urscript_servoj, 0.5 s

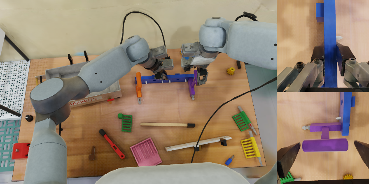R joints 55 56 -113 89 47 -31 -52, 500 -251 138, 1 -7 -100, 100 0 1, 87. L joints -6 -79 56 -58 -28 32 51, 549 -139 40, 0 -50 -87, -100 0 0, 16. Camera 101 26 965, 38 -2 -92, -6 -100 0
servoj([0.9582, 0.9757, -1.9785, 1.5527, 0.8161, -0.5385, -0.9006]) # right
rq_move(37) # right
servoj([-0.0972, -1.3829, 0.9748, -1.0060, -0.4815, 0.5664, 0.8866]) # left
rq_move(215) # left

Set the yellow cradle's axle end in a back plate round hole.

servoj([1.0585, 0.9865, -2.0103, 1.5734, 0.8543, -0.5265, -0.9552]) # right
rq_move(44) # right
rq_move(255) # left
